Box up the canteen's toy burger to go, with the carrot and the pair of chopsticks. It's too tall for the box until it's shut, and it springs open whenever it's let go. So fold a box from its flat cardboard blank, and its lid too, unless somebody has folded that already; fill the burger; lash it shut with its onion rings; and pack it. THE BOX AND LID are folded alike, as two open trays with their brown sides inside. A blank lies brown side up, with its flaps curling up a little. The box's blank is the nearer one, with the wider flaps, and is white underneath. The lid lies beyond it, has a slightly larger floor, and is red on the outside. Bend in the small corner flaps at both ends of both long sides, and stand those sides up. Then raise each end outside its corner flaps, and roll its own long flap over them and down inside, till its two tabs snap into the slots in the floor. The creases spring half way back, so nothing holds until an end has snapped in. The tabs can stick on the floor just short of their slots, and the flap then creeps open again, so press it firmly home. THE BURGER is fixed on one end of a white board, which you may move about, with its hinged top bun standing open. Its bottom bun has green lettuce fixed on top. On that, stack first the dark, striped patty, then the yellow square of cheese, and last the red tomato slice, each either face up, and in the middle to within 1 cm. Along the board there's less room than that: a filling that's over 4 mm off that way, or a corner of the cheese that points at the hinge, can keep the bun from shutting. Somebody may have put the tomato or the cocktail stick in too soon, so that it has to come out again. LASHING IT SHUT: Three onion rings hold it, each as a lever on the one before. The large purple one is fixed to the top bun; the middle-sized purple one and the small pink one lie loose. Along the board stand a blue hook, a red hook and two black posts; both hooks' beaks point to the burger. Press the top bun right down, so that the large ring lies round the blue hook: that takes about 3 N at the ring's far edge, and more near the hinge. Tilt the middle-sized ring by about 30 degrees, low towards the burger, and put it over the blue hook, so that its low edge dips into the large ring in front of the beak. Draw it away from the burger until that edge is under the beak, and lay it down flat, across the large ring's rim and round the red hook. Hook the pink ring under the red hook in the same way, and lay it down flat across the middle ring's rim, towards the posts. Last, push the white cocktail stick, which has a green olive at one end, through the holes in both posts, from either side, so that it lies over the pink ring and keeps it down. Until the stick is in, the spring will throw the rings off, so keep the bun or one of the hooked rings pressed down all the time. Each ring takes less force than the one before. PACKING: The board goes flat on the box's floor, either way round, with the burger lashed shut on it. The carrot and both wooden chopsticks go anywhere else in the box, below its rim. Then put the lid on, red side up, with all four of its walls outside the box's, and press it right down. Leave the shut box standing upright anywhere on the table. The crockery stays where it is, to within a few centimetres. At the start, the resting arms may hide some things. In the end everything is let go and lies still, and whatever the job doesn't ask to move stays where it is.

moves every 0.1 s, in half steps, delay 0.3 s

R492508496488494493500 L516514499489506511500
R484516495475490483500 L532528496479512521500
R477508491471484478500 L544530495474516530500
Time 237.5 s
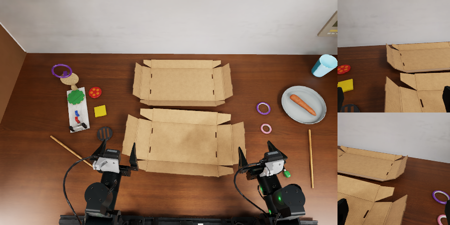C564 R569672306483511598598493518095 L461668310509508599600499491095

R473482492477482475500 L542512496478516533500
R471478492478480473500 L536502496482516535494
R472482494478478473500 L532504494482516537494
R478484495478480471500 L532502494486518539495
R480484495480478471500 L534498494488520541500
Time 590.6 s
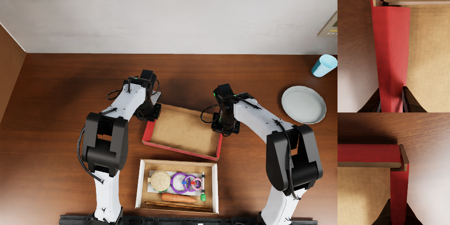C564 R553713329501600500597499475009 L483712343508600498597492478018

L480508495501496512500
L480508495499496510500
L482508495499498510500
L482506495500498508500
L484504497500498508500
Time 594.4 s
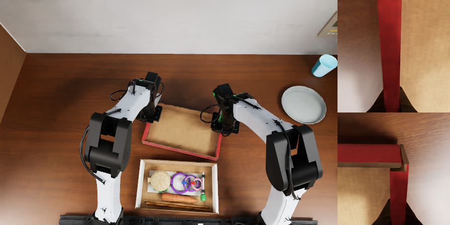C564 R552713329500600500597500475009 L480713343497600500598503478009

hold
hold
R500500500500500500515 L500500498
R500500500500498500515 L498502500
R498500500500498500532
R496500500500498502523 L506500500
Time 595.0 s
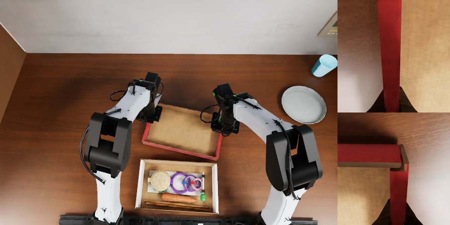C564 R553713329501600500597499476014 L480714342498600499598502479009

R496470498500500504511 L512500499500506498500
R496440498 L520500497500510496500
R492428502502500506500 L520500497500510496500
R512432507508500508500 L514500497500508498500
R534444504508500508500 L512500499500508498500
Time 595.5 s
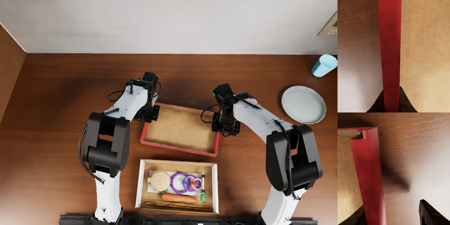C564 R554712328504600499597496476045 L478714343496600500598504483009

R560456493504500506500 L512500499500508498500
R571464486 L510500499500506498500
R575472476500496504500 L508500500
R549486473496494504500 L504500500
R546488465496494504500 L505480512504502496500
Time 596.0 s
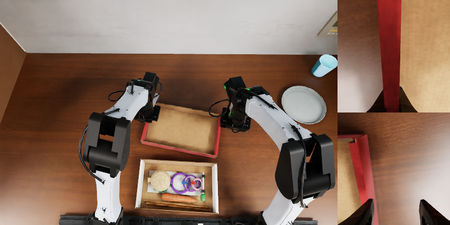C564 R563700329503600502597498474045 L479714343496600500598504480009

R552486457496496506500 L505458524508502494500
R540486460496496506500 L506454528510502493500
R524488463493508516500 L508438528523502485500
R504496460488518527500 L505426518533502478500
R487500453484528535500 L504416508539502474500
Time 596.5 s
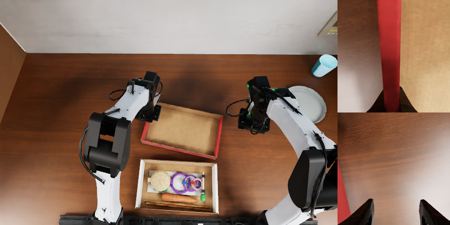C564 R576696325503600502597497474045 L479712344497600501598503478009

R477498453486534541500 L500418500537504474500
R465496452486538543500 L496432496533504474500
R457492452484540543500 L498442494530504472500
R453490457482542543506 L500452496530504472500
R454488461482544543506 L502458496532502472500
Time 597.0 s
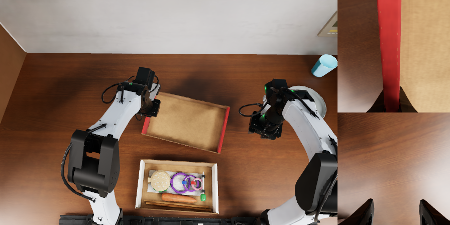C564 R580695318492600494592505462045 L482697349510596527597497475009

R454486465480544543500 L500472496532500470500
R454482467478546543500 L500484494530496470500
R452478471478546541500 L500492492526494468500
R450476473478546541500 L499496490526494468500
R451474477478546541505 L500498492526492466500
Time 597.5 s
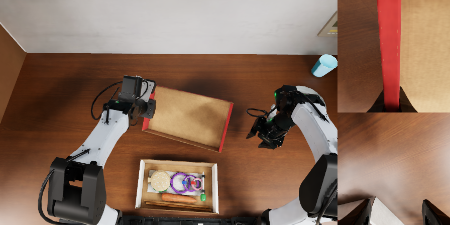C564 R576692311470595488578517440051 L484687351526581553595489470009

R451470481478546541505 L498498492524492467500
R453466487476544541500 L500502492522492465500
R453464489474544542500 L498504492524492465500
R454464497474544542500 L498506492522492465500
R454462503472544540500 L498510492520492465500
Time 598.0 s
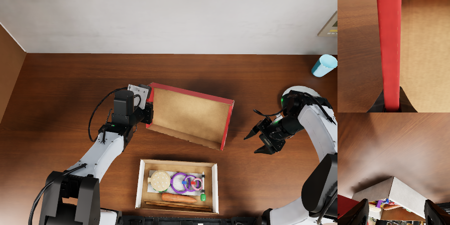C564 R570688307449585486557520420055 L485684352537557573593481467009

R456462507470544540504 L496518494518494465500
R459462510470546542500 L496536494514494465500
R461460518470546542500 L494546494499496474500
R461460522468546542500 L492546494487496483500
R461458526464544542500 L492530496487498489500
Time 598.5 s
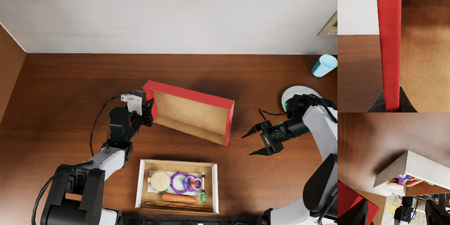C564 R564681306430571488531515406058 L486676353544520588588474462009

R466456530464544542500 L492520500489498491500
R468454538464542542505 L492524498490498493500
R472450544466542542505 L492522500490498493500
R475452546470540542500 L492520500492498494500
R478456543472538538500 L494512500496498496500
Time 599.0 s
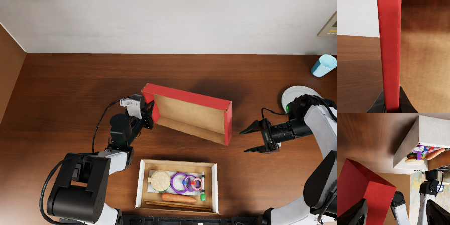C564 R559675308418556492510501401060 L486679352544519587587468463009

R480460539476534533500 L496508498
R486468533482526527500 L498502500
R488472531483524525500
R490472529483522525500
R490472529483522525500
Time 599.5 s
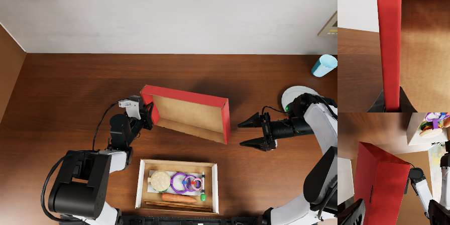C564 R556668312409541500493486401063 L485682352544521587587464465009

R490472529483520525500
R490472529483520525500
R490476527485518521500
R493482522489516519500
R495486520493512514500
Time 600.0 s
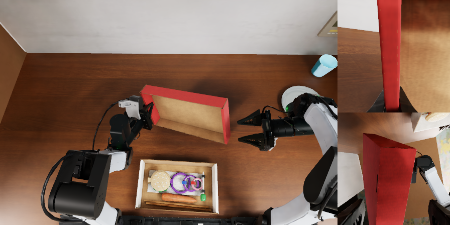C564 R555665315406535505487478403063 L485682352544521587587464465009

R495488518495510514500
R495488516497510512500
R497488516497510512500
R497490512497508510500
R496494508498504508500
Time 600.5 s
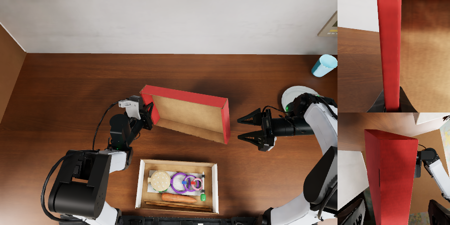C564 R554663317405531508483473405063 L485682352544521587587464465009

R498498504
hold
hold
hold
hold
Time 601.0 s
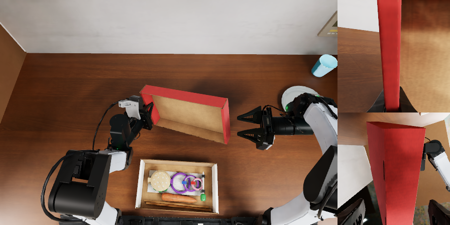C564 R554662318404527511481471406063 L485682352544521587587464465009

R486508499
R472512498
R459514492
R455506483488500503500
R461496480488500503500
R473490482488502503500
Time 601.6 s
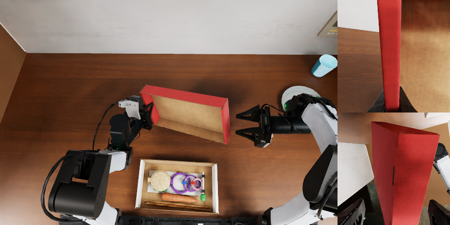C564 R553665320405527512481476405063 L485682352544521587587464465009

R477492483492502502495
R477494485494500500495
R473496484494500500500
R473496484
R473496482492500502500
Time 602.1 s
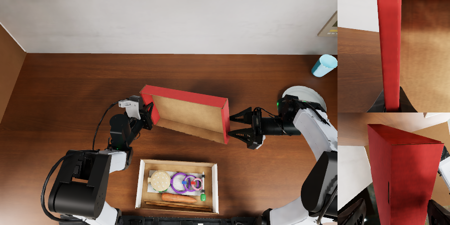C564 R548666320404527512481473406060 L485682352544521587587464465009

R477496481492498502500 L506498498
R481496481492498502500 L508498498
R485494483 L508498498
R487494485 L508498498
R487494485 L508498498
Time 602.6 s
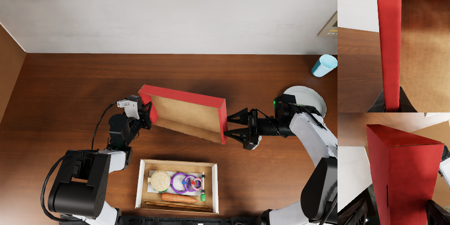C564 R545667320404527512480471406059 L484683353542522588587465467009

R487494485 L508498498
R489494489 L506498498
R492496492 L506500498
R494498494 L506500498
R496500496 L506500498
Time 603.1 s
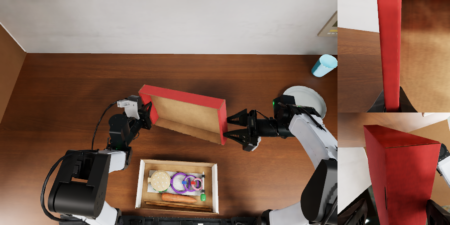C564 R544667318404527512480470407059 L484682353543521588587465466009

R496500498 L504500498
R496500498 L504500498
R496500498 L504500498
R496500498 L504500498
R496500498 L504500498
R496500498 L504500498
R496500498 L504500498
L504500498
L504500498
L504500498
R494500496 L504500498
R490498493 L504500498
R485498491 L504500498
R481498489 L506500498
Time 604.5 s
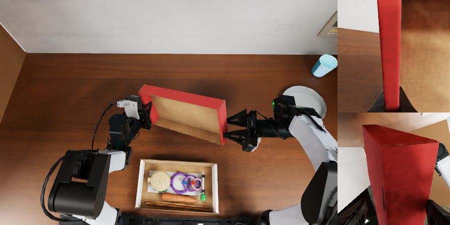C564 R544666318404527512480470407059 L484682353543521588587465466009

R485498491496498500492 L506500498
R488500493496498500492 L508500498
R490502495496498500484 L510500497
R492502494496498500484 L512500495
R492502496496496500484 L514500495
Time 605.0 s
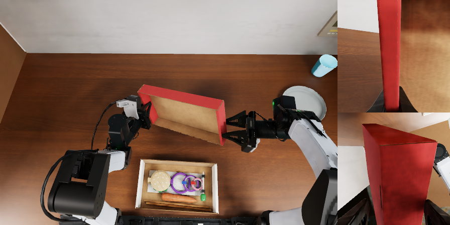C564 R543666317405527513480472406053 L483682353542521588587465467009

R492504496498496500489 L516500495500506500500
R492504498500496500493 L516500495498506500500
R492502498 L518500495498506500500
R492502498 L518498495500506500500
R492502498 L518498495500506500500
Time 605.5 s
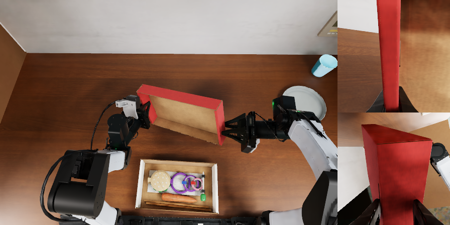C564 R542666317405527513479471407033 L482682353541521589588465468010

R492502498500496500507 L518498495500506500500
R492502498 L518498495500506500500
R492502498 L518498495500506500500
R492502498 L518498495500506500500
R492502498 L518498495500506500500
R492502498 L518498495500506500500
R492502498 L518498495500506500500
R492502498 L518498495500506500500
R492502498 L518498495500506500500
R492502498 L518498495500506500500
R492502498 L518498495500506500500
R492502498 L518498495500506500500
R492502498 L518498495500506500500
R500500496500496500517 L518498495500506500500
R506498496500496500517 L518498495500506500500
R512498499504498500509 L514498495
R521496511508498500520
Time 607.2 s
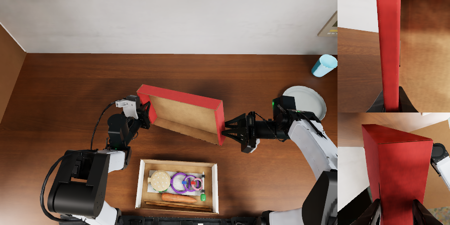C564 R542666317405527512479470407035 L482683353541522589588465468009

R525496515508500500520 L492498504
R531496520512502499510 L488498505
R531496522512504499500 L488498505
R529496524512504499500 L490498505
R526498527510504497500 L490498505
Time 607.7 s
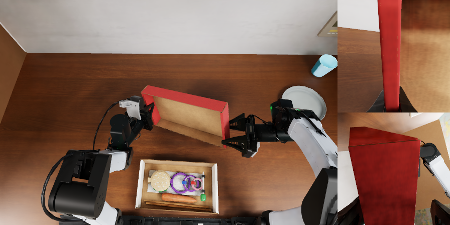C564 R542665312404527507484466407068 L486682352546521586586464463009

R521498525510504497500 L492496502
R521498525506506498500 L494496502
R521500523506506498500 L496496502
R521500523506506498500 L496496502
R517502519504504500500 L498496500
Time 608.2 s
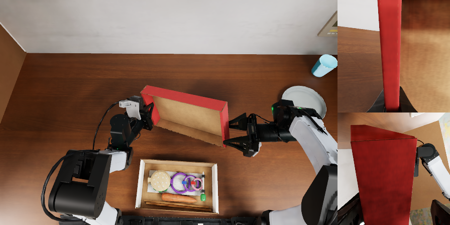C564 R543665313404526507484468406068 L486683352545522587586464465009

R511502511 L502496500
R506502506 L502496500
L502496500
L502496500
L502496500
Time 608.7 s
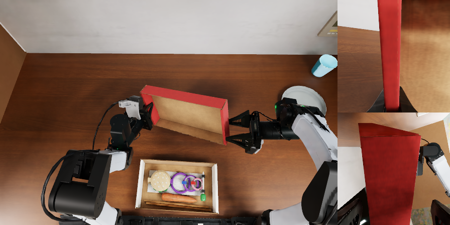C564 R545665315404526510482471406068 L485683352543522587587465466009

hold
hold
hold
R494504502500500500492
R490506505500500500492
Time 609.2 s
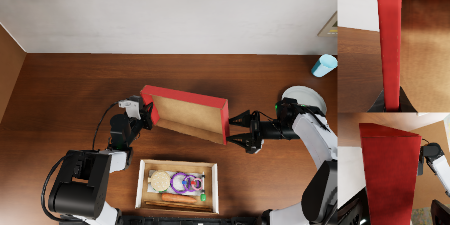C564 R546665316404526510482471406068 L485683352543522587587465466009

R486510505
R484512503494500500500
R480514497490500501500
R479512489488498503500
R483512483486498503500
R487510483488498503500
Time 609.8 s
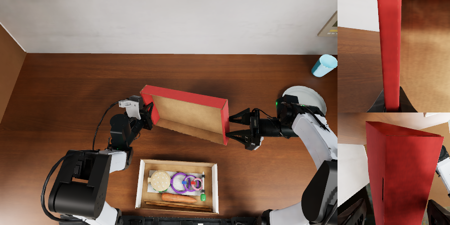C564 R546665319405527513480476405061 L485683352544522587587465465009

R487510483490498503500
R487510483492498502500
R487510483492498502500
R489506487
R494500492
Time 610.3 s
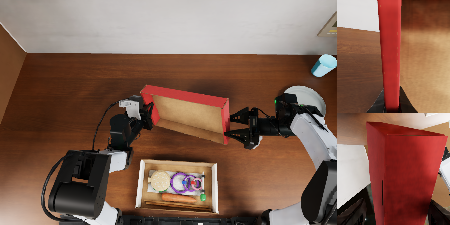C564 R545666319405527512480474406061 L485683352544522587587465465009

R498496496
R498494498
R498494498
R500494498
R500496498
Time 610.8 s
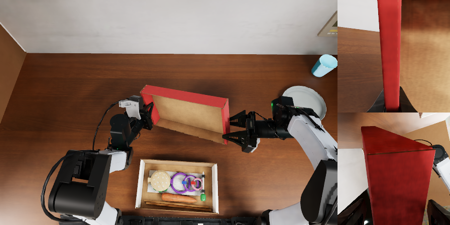C564 R544668318404527511481469407061 L485683352544522587587465465009

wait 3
R502500500
R504500502
R504500502502500498492
R504500502500500498492
R504500504500500498484
R504500504502500498484
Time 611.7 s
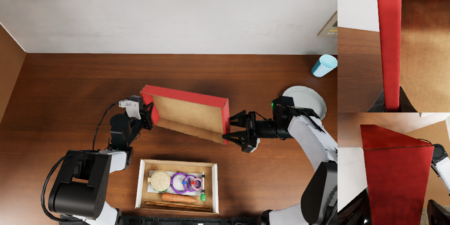C564 R543667317404526511481470406059 L485683352544522587587465465009

R504500504502500498484
R504500504502500498492
R502500504502500498492
R502500504502500498492
L496500502
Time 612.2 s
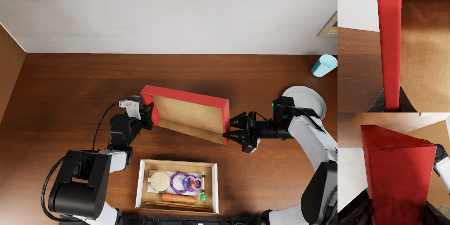C564 R544667317404526511481470407048 L486682352545522587586465464009

hold
hold
hold
hold
hold
L498502500498500500521
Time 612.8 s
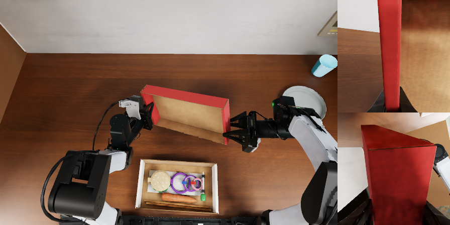C564 R544667317404527511481470406048 L486682352545521587586465464009

L498504500498500500521
L498502500500500500512
L500504498
R498496500 L500506496
R498496500 L500506496
R498496500 L502506496
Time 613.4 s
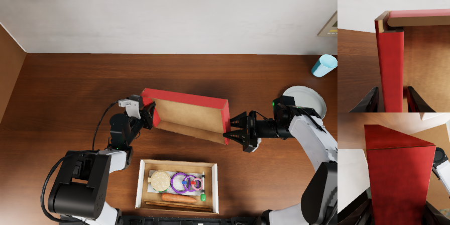C564 R544667317405529511481472406047 L485682353544521587587465465028

R498496500 L502506496
R498496500 L486502471
R498496500 L473496445
L466488430
L459480440
L449482451496506500500
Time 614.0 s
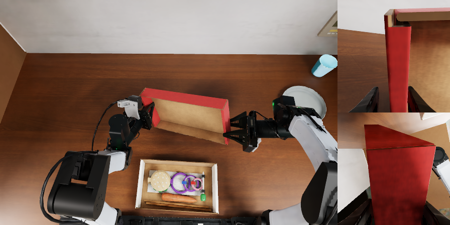C564 R544667317405528511481472406047 L483681351543521588587465466028

L464490466498506502500
L462486470500508502500
L456490468498512502500
L450486471498510502500
L466486464492514508500
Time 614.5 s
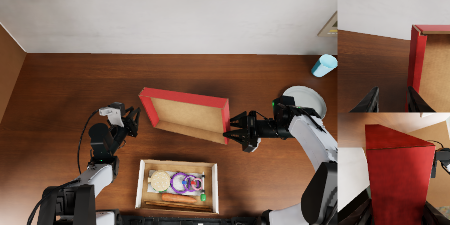C564 R544667318404527511481471406047 L471675343540520589588463469029

L478488461485516515500
R502504492514492497490 L482476463483516523506
R503506484528484494490 L486470467484516529506
R505508482546478491490 L488476465482516533506
R507510488557476489490 L488484463480514535500
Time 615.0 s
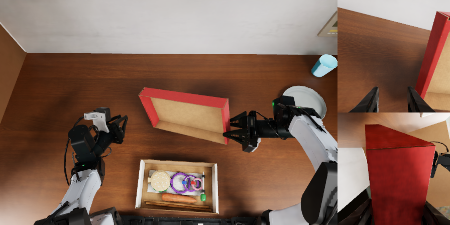C564 R544667317404527511481470406047 L460678335540535585588458475030

R509510489563474486490 L484490463478512535505
R511510489563472484490 L480494463476510537500
R511512487563472484490 L476498463474508538505
R509514487563472484490 L474500463472508538500
R509514483561472484490 L476502461470508538505
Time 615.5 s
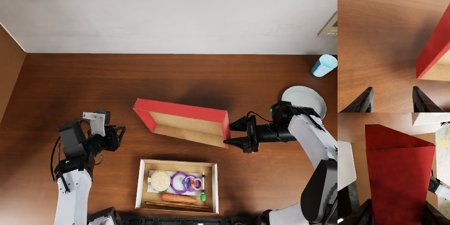C564 R543667311404528505493490401047 L459679324540561568591464479039

R507514478559472485490 L476506461468508536500
R504514472559472485490 L478512459466510534505
R502514466557472485490 L480516457462510534500
R500516460557474487490 L479516455460510534505
R498518458557474489490 L479514455460510532500
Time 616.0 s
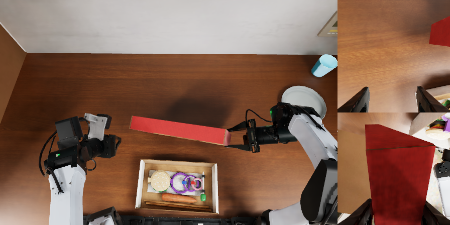C564 R544668308406533500508524403047 L454680313528583549596477485047

R493520456558474491490 L475514455460508532505
R491520454558474493490 L475514453460508532500
R487522451558474495490 L477514453460508532505
R483522451558476495490 L477512451458506532500
R481522449558476495490 L482508471471504524500
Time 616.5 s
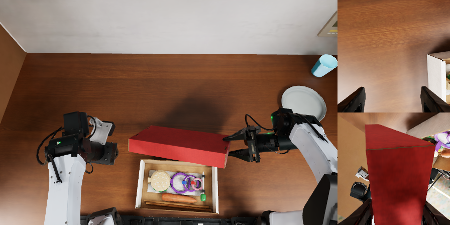C564 R543670301408538500522553418047 L451684301513597521598490485055

R479520449556476495490 L485502489485502517500
R486514463538482496490 L492498498494500508500
R488514467534484498490 L498498498496502504500
R488516469534484498490
R486516465534484498490
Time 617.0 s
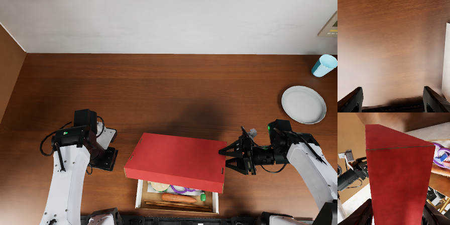C564 R540674293408540502532577445047 L447686294500600502599501483058

R491510474524488499490
R491510478520490499490
R491510478520490499490
R491510474522490499490
R491510476522490499490
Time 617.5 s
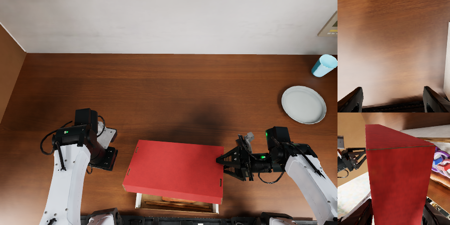C564 R538676288409540503536585461047 L447686294498600501598502482058

R491510476522490501490
R493510480518490499490
R493506484512492499490
R495504490510494499490
R497506490506496500490
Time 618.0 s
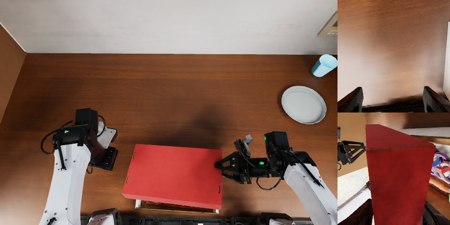C564 R537677285409540504538588473047 L447686294498600501598502482058

R498506492506496500490
R498506492506496500490
R498502494504496500490
R498502496
hold
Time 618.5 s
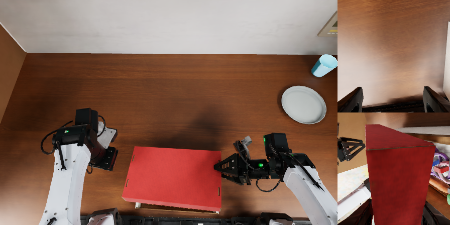C564 R536678284409540503539589477047 L447686294498600501598502482058

hold
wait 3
R498518498
R498532496498500502490
R498538494494500502490
R498526494492502502490
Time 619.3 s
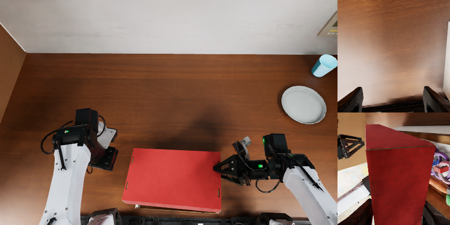C564 R536678283409540503539590480047 L447686294498600501598502482058

R498520496494502504490
R496518498494502504490
R496520498492502504490
R496518496488502505490
R498518496488502503490
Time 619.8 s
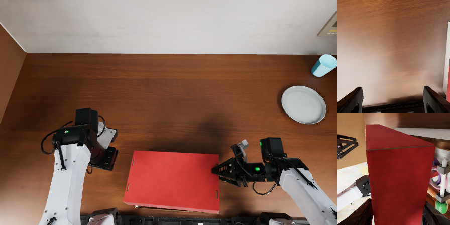C564 R536684282408540503539590482047 L447686294498600501598502482058

R498516496490502503490
R498516498492502502490
R498510498490502503490
R498506498490502503490
R498502498492502502490
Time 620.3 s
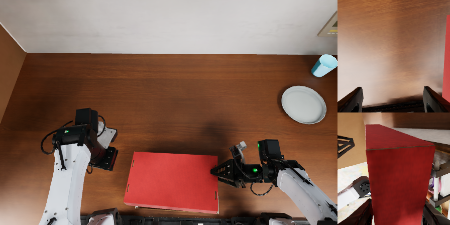C564 R535688282408539503538591481047 L447686294498600501598502482058

R498502498492502502490
R498500500492502502490
R498500500492500502490
R500500500494500502490
hold
